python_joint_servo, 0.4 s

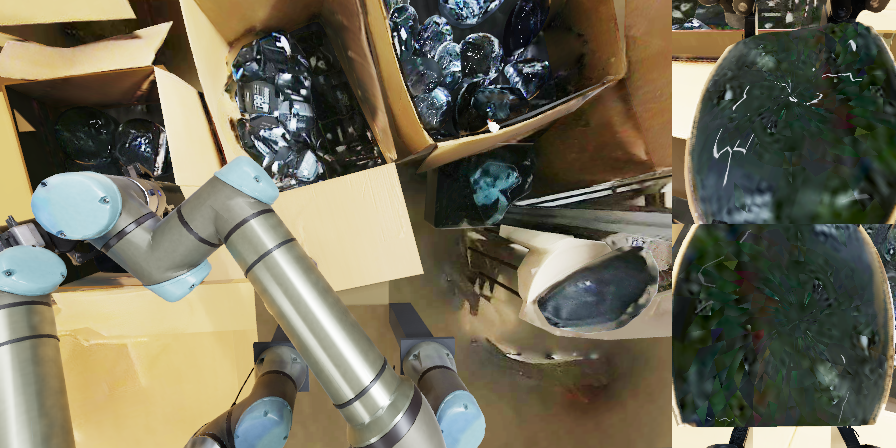R joints 128 -49 64 -117 -77 110, 520 428 493, 1 31 -95, 94 32 12, 45. L joints 124 -70 97 -113 -120 287, 481 539 493, 22 -46 -86, -94 -32 -7, 61. Camera 530 49 1089, -13 -1 -99, -3 -100 1
right.servo_j([2.226, -0.855, 1.111, -2.037, -1.337, 1.920])
right.gripper.move(0.045)
left.servo_j([2.158, -1.218, 1.688, -1.976, -2.101, 5.017])
left.gripper.move(0.061)

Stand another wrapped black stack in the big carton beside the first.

right.servo_j([2.253, -0.790, 0.999, -1.996, -1.330, 1.922])
left.servo_j([2.191, -1.177, 1.629, -1.948, -2.102, 5.037])
left.gripper.move(0.060)
